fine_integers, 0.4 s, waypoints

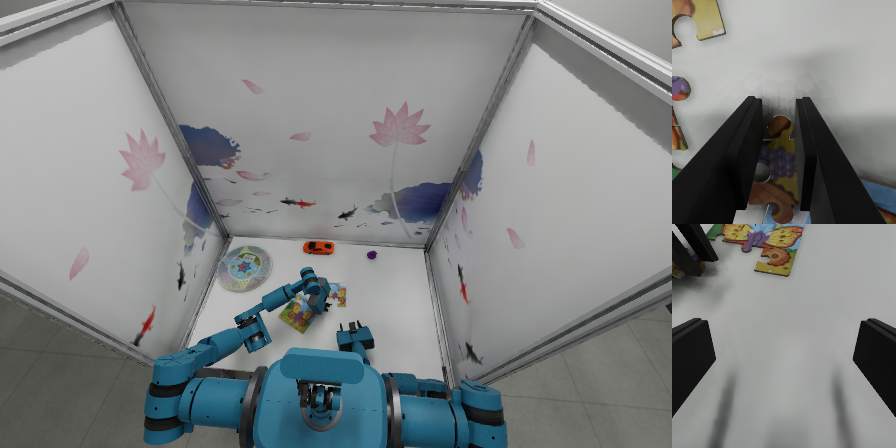R 374 -73 59, 76 19 -63, 25 -97 1, 72. L 465 44 23, -5 -26 -96, -97 23 -1, 17. Camera -83 -29 1294, 65 4 -76, 8 -100 1
37374,-7292,5939,-27227,-3455,-13051,7200,46499,4375,2311,18198,-22905,2518,1661

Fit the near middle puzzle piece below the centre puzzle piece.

37371,-7306,5934,-27230,-3452,-13048,7200,46423,4186,1948,18182,-22923,2510,1612
